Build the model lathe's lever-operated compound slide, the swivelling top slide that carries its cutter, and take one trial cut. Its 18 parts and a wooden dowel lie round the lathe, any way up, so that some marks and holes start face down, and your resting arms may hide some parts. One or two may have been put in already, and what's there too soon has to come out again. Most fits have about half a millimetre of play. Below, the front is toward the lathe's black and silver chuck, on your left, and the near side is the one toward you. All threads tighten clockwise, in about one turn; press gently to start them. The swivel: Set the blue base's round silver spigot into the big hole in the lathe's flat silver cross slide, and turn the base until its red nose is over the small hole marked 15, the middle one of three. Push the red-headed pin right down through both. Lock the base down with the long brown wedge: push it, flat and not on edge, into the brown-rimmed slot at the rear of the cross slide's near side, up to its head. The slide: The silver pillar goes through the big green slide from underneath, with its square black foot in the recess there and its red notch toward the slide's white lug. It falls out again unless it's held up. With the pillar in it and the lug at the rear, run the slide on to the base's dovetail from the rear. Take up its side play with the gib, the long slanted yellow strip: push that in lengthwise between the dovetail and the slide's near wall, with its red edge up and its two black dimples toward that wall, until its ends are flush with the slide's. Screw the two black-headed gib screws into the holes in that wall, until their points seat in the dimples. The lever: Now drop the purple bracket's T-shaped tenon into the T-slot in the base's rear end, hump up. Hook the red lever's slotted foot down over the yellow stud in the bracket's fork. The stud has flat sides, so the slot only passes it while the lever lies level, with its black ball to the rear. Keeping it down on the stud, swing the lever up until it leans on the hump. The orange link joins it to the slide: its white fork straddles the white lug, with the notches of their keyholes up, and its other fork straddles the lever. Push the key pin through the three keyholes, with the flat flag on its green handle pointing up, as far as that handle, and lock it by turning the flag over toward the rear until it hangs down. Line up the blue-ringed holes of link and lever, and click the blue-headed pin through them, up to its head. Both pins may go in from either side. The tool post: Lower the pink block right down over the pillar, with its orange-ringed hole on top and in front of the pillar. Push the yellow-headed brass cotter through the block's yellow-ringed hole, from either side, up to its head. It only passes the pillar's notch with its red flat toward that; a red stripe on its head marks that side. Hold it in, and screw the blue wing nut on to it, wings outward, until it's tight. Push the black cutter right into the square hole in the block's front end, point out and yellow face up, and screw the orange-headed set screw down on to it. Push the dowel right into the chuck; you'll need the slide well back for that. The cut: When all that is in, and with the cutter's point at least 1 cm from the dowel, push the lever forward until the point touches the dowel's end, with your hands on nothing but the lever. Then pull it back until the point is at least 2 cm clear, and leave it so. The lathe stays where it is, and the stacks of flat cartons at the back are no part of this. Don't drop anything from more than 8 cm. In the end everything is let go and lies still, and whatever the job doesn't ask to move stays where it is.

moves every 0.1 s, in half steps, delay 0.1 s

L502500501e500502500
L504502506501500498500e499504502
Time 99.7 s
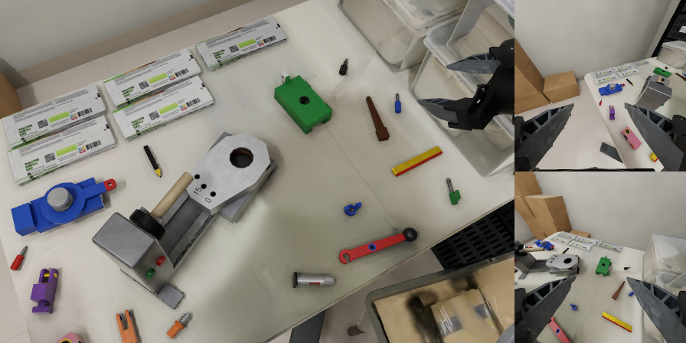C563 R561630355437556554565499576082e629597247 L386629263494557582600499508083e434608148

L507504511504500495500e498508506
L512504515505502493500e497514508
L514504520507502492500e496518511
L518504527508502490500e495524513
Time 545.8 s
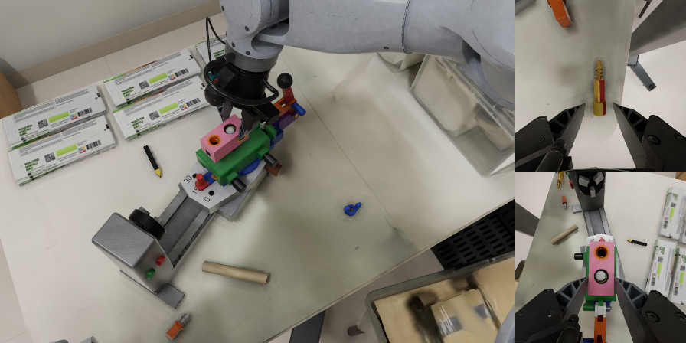C563 R485659351479596483432498574036e559573321 L439701250494600498553502415043e401581217

R503520499499500497490 L500500500500500500494e508478526
R503518499 L496498501
R503516499
R503514499
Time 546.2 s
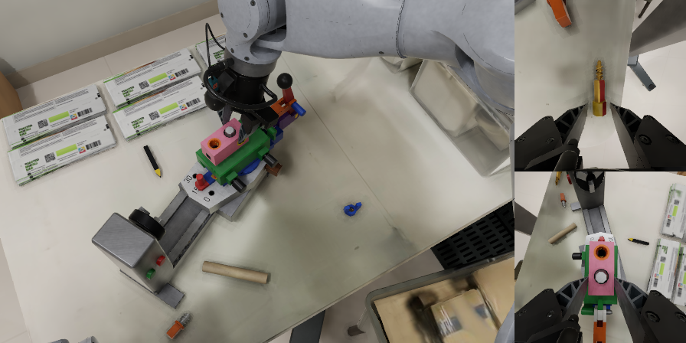C563 R485662352479596483432498574036e558575321 L439701250494600498553502415035e402579220

R503514499 Le507484522
R503512499 Le510480527
R503510499 L496500501
R503508497
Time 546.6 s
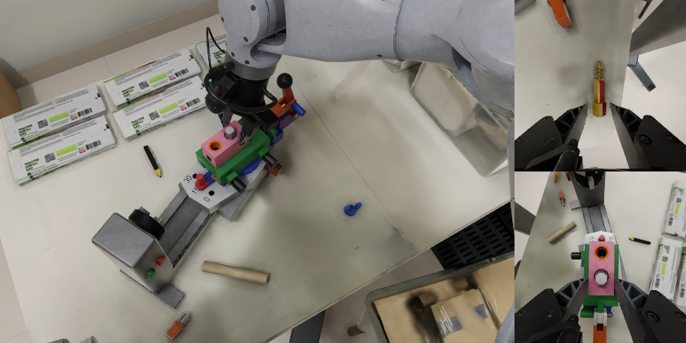C563 R485663352479596483432499574036e558576321 L439701250494600498553501415035e403576223

R503506497 L500500500500500500466
R503506499 L500500500500500500466e503492510
R503504499 L500500500500500500480e503492510
R503504499 L498500499500500500480
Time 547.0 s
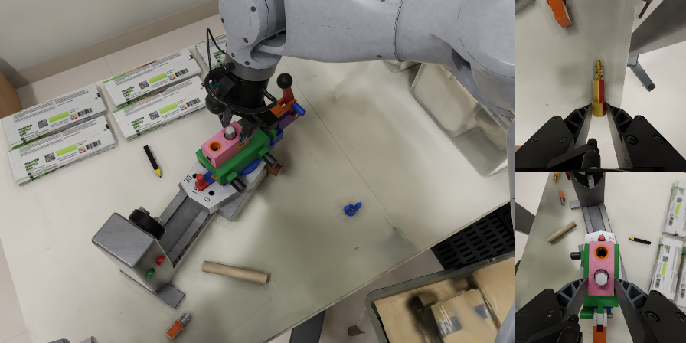C563 R485664352479596483432499574036e558576321 L439701250494600498553501415021e403576224

R503504499 L500500500500500500480
R503504499
R503504497
R503504499
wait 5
R501500498498500499514 L500478500
R500500500498500499514 L499454502
R500500500498500499512 L497438514504504499490
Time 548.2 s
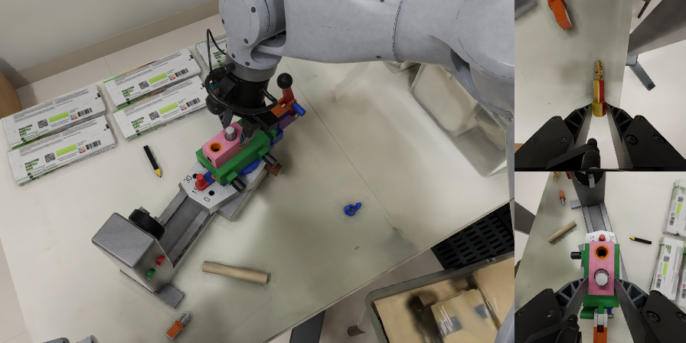C563 R485664351480596482432499574042e558576321 L439698250494600497552501415021e404573223

R497496501 L493434525510510497490e516428478
R497496501 L495442528511512498490e520432484
R499484504 L489442530510514501490
R502470507 L494440536509516499490
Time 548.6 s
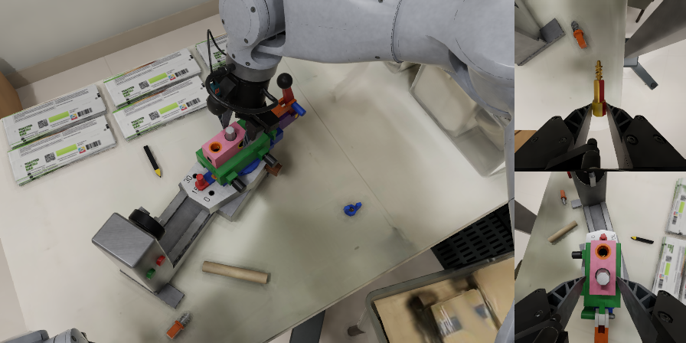C563 R486664351481596481432501573049e558576321 L439686255495600503546505411021e407561219

R502462511 L491436544511516498490
R501472509 L493460527509510499490
R508454520497500508500 L492448535509514499490
R517430531492500512500 L495424551512522496490
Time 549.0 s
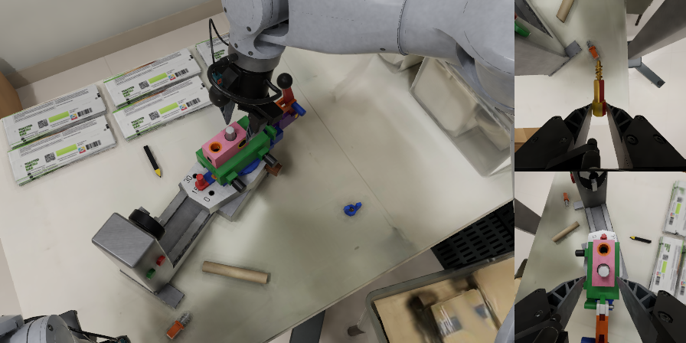C563 R487660352481596480432501573049e559575321 L438676261498600509537509408021e410552214

R523434555490504516500 L486420565517520500490
R525456562490504516500 L487436557513516500490
R529472563488504515500 L491442550511516500490
R516484539492502510500 L493462533508510501490
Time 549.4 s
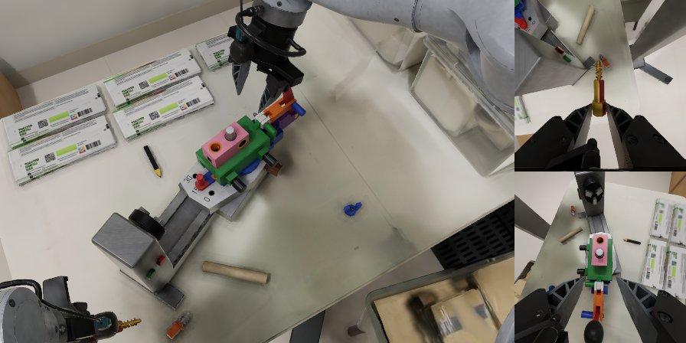C563 R493649361472592472431501573049e560575321 L437662272502598517524516404021e414545209

R500494517 L498468537508510501490
R494496500 L502462549510516497490
R496496501 L500452561511518498490
R496496501 L497470539506510500490
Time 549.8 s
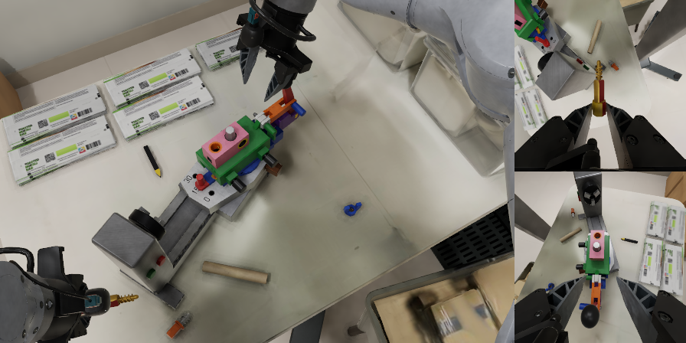C563 R494648365469591470432501573049e558578322 L437654280506597523515522404021e416543208

R496496501e494484498 L500474542508510501490
R496494501e492484497 L506472555509514499490
R499494504 L507468566511516498490
R495492502 L503480539507510498490
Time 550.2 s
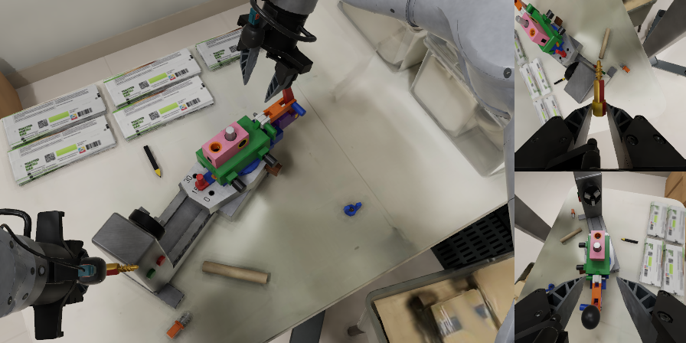C563 R494648364469590470432501573049e557576321 L438648291509595529507528404021e417542211

R495494502 L504484542504510499490
R495494502 L509484558507516498490
R495496502 L511480572511518500490
R497496503 L504488542506510500490
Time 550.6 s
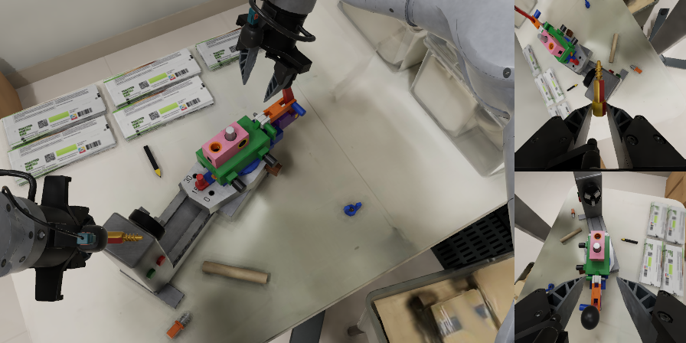C563 R494648364469590470432501573049e557576321 L440644302513594533498533406021e418542216

R497494501e494484498 L508492543507510498490
R497494501e492484497 L513492560508514496490
R499494504 L514488570509516499490
R495494502 L508494543506510500490
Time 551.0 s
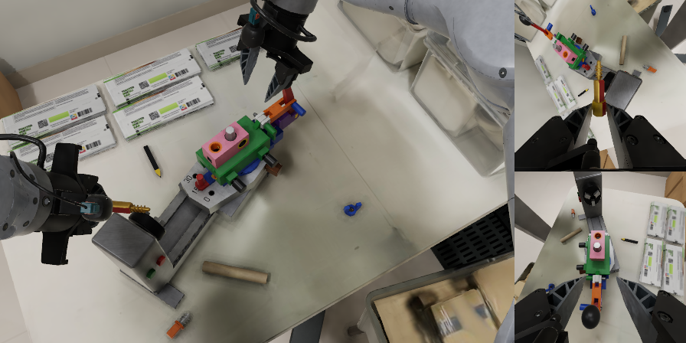C563 R495648364469590470432501573049e556575321 L442642313518591536490538408021e419543223

R495494502 L510498544507512498490
R495494502 L513498560509516499490
R495494502 L515496573509516499490
R497494503 L510498544505510498490
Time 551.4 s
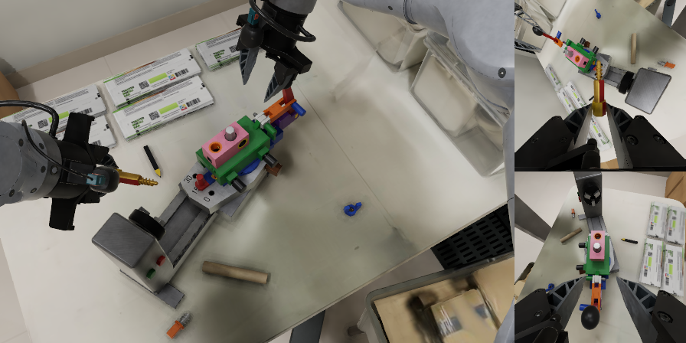C563 R494648364469590470432501573049e556574321 L445641324523589540482544412021e420545230

R497496503 L510500544507510498490
R497496503e492486497 L516500558509514499490
R497494503e492486497 L520502570509516499490
R498494506 L512502544507510498490
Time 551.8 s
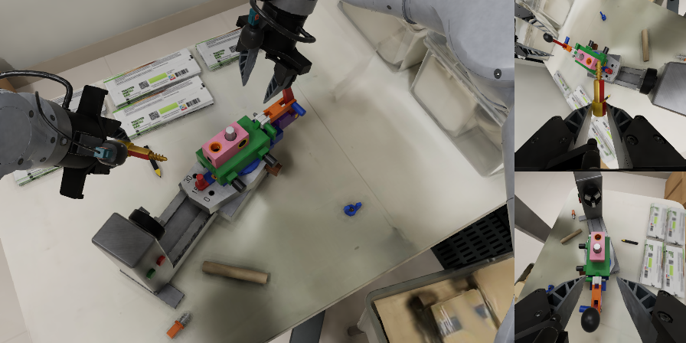C563 R494648364469590469432501573049e555574321 L448640335528586542475549417021e422549238

R496492505 L510504544507510498490
R497494503 L516504558509516499490
R497494503 L522506571509518499490
R497494503 L513506543505510498490
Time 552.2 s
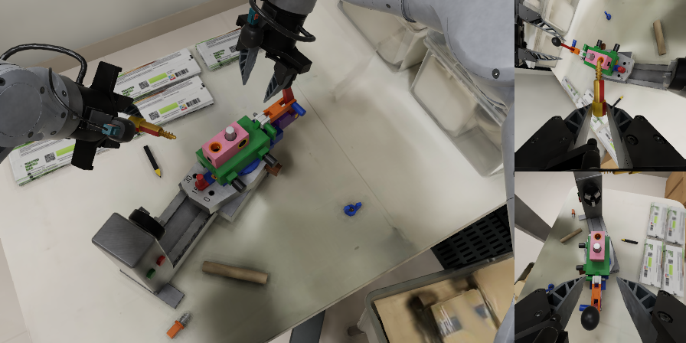C563 R494648364469590470432501573049e555573321 L451641346533583544467554423021e424554246

R497496503 L513508543507508498490
R497496503 L518508557509514499490
R497496503e492488497 L528510567509518499490
R497496503e492486497 L515508543506510500490
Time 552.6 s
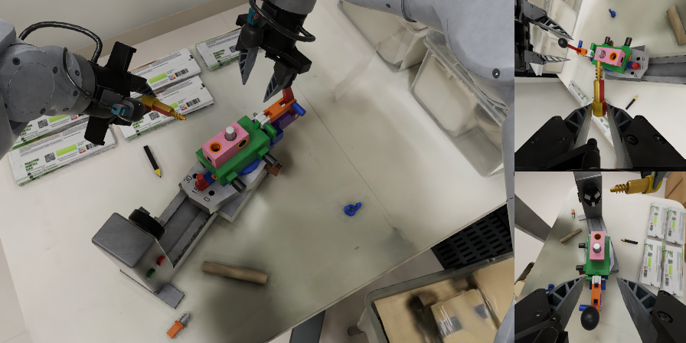C563 R494648364469590470432501573049e555573321 L455642357539580545461559429021e428560255

R499494504 L518514540507510498490
R497492503 L526520552510514497490
R497494503 L535528559510516497490
R497494503 L522520535504510499490
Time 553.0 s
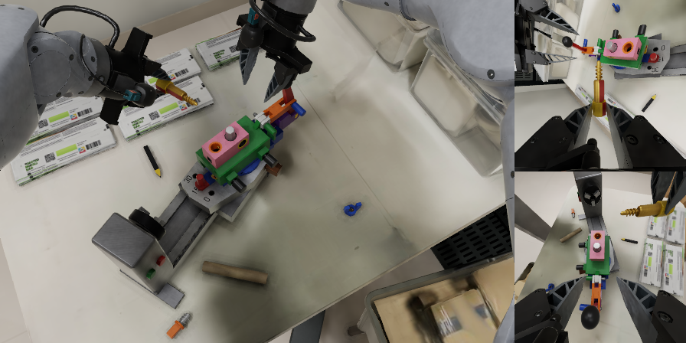C563 R494648364469590470432501573049e554572320 L460645367544577546456563437021e433568262

R497494503 L523532519506510500490
R495494502 L531546513509514499490
R495494502 L538560507507516498490
R497496501 L523540502504510499490e506540508
